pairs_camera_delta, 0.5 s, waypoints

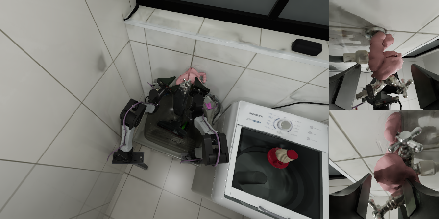R 196 -177 865, 30 -88 38, -18 34 92, 53. L 77 -190 933, 64 -77 9, -39 -42 -82, 87. Camera 970, -2 -46 -89

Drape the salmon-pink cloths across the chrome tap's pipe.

R: position x=-1 y=+8 z=-10 rotation rx=-0.2 ry=-0.1 rz=+0.1 grip=+1 | L: position x=+0 y=+0 z=+0 rotation rx=-0.1 ry=+0.1 rz=-0.1 grip=+1
